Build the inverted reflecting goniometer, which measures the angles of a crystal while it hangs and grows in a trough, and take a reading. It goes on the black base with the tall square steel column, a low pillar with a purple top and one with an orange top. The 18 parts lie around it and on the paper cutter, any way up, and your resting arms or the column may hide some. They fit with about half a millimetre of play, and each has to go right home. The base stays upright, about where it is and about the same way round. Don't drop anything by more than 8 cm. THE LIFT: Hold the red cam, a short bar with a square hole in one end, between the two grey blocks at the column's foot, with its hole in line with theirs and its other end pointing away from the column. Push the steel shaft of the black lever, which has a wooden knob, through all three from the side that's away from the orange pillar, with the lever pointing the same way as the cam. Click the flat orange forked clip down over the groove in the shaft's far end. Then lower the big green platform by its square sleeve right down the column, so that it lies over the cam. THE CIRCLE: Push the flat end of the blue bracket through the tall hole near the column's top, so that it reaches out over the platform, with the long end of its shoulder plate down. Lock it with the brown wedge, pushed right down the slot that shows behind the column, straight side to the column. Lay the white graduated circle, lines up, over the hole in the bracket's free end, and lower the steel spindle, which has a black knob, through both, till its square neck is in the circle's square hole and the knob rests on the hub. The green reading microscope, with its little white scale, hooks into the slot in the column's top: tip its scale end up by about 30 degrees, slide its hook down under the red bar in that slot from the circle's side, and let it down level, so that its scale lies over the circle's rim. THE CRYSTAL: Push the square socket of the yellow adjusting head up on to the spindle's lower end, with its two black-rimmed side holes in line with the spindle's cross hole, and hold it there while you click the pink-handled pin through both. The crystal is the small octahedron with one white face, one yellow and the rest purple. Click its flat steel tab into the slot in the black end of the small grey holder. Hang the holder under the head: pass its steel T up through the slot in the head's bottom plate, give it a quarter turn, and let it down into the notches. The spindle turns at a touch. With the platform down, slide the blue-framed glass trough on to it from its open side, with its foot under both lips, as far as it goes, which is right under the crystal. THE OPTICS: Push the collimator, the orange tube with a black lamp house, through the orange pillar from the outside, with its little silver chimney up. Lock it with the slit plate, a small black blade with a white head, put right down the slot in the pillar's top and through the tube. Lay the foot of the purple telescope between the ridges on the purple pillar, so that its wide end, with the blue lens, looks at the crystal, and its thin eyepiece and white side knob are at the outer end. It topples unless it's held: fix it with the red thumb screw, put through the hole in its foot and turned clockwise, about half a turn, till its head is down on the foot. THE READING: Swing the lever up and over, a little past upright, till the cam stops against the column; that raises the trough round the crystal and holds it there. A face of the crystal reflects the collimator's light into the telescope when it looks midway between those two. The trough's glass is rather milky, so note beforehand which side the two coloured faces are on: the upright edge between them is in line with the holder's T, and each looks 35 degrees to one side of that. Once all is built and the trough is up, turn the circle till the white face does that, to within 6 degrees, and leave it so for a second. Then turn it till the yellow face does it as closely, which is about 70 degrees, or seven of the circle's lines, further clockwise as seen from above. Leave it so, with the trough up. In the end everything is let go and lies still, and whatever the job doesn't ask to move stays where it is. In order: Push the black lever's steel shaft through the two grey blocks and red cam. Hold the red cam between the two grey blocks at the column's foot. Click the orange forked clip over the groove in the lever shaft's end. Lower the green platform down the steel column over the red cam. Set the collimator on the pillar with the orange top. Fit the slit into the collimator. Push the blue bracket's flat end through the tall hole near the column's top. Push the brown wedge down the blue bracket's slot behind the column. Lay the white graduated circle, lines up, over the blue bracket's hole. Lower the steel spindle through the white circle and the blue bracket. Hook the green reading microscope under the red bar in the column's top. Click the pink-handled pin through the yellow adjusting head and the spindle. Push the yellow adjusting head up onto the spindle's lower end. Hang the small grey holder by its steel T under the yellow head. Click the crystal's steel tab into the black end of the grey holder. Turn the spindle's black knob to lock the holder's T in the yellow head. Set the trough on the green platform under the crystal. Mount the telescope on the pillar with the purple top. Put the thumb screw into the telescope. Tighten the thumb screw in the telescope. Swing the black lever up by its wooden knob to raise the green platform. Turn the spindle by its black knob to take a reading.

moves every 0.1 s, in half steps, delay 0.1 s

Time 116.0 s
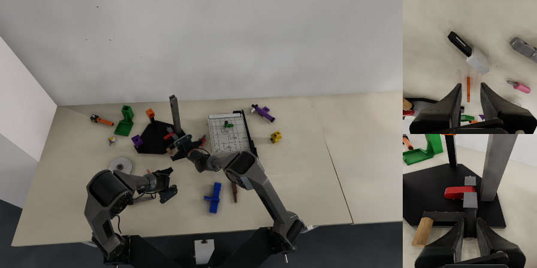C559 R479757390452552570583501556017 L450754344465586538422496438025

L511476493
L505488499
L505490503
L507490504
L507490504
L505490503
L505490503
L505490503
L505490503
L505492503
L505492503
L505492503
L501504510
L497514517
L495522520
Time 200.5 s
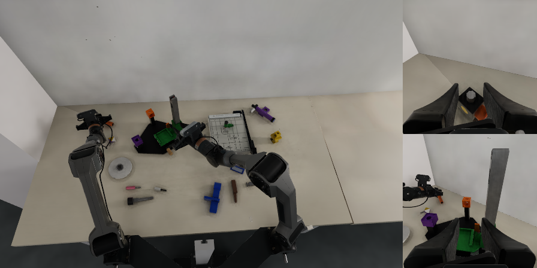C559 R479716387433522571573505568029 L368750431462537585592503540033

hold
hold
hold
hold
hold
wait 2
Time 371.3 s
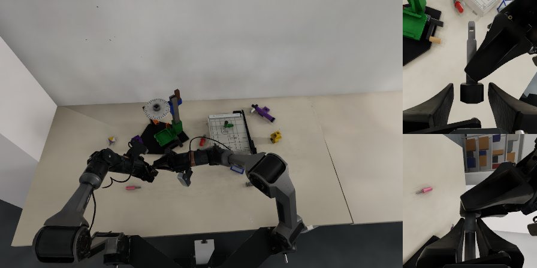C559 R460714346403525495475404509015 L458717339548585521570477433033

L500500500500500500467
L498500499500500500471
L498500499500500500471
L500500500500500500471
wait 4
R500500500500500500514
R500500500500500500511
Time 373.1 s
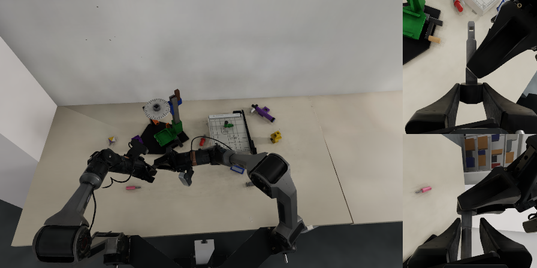C559 R462713346403524496476403510025 L458717339549585520570476433030

R520500498
R519502495
R522504495
R522508495
R522510495
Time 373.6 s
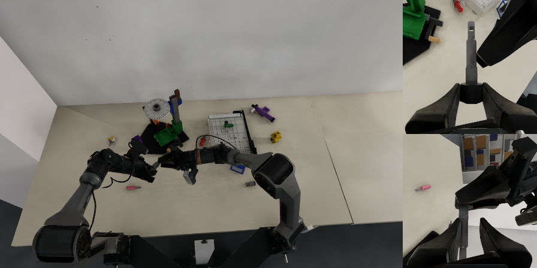C559 R466711347403522497477403510025 L458717339549585520570476433030

R519510495
R515512495
R510512495
R506514494
R506514494
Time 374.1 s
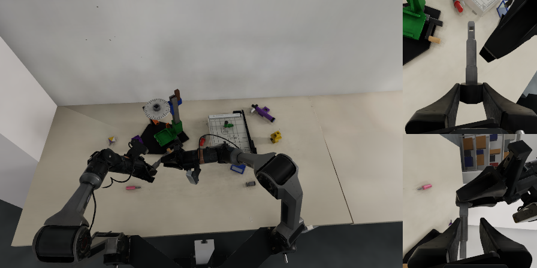C559 R467710347403522496477403509025 L458717339549585520570476433030

R505514496
R505514496
R505514496
R505514496
R505514496
R505512496
R502510497
R501506498
R501504498
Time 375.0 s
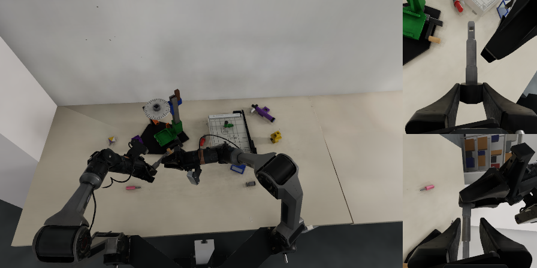C559 R468711346403524495476403509025 L458717339549585520570476433030

R501506498
R500504500
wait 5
R516496500497504493500
R534488502491508488500
R532476517483518490500
R523468531475526492500
R513462543469530500500
R510458548468532506500
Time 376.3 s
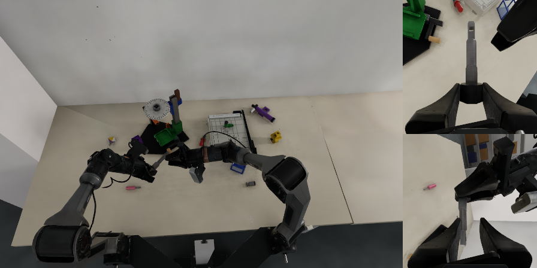C559 R473707349404529502473407524025 L458717339549585520570476433030

R509450555469530512500
R508440561471530517500
R508436564470530522500
R509436562469530523500
R512438561469528523500
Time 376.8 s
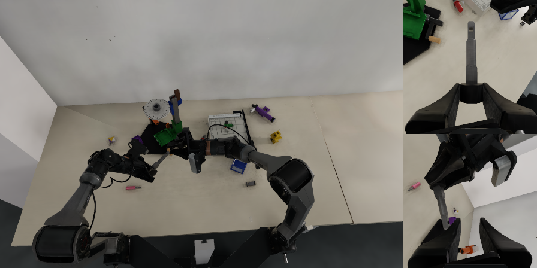C559 R475699358403521515489413548025 L458717339549585520570476433030

R515436560468528525500
R519444561469528523500
R523452563468528522500
R527472563466528517500
R530490565467530513500
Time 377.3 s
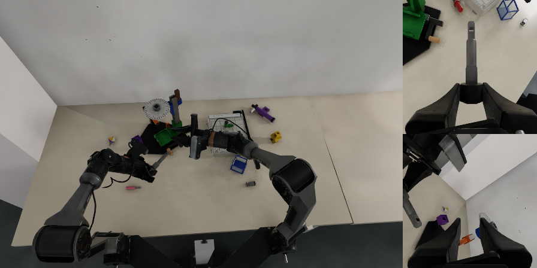C559 R479691369405513529510427567025 L458717339549585520570476433030

R533516565466530505500
R534534563466530498500
R538552561464530494500
R541568560463530492500
R528554543474522493500
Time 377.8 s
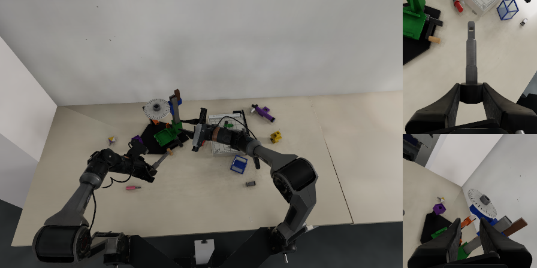C559 R487697379412521543525444579025 L458717339549585520570476433030

R516534524487514494500 L502484513499486495490
R505518510495506497500 L503466525496472488490
R503512507 L507452535493460481490
R501510505 L509444536492456479490
R501510505 L510442534490456475490
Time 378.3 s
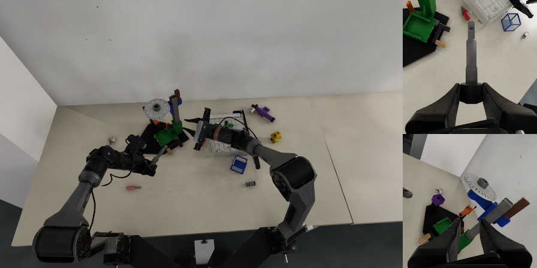C559 R488700382415525546528448581025 L459712343549583526577472443030

R501510505 L512440531488456474490
R501510505 L511440528489456472490
R501510505 L511438528489456472490
R501510505 L512438526488458469490
R501508503 L513436524488460469490
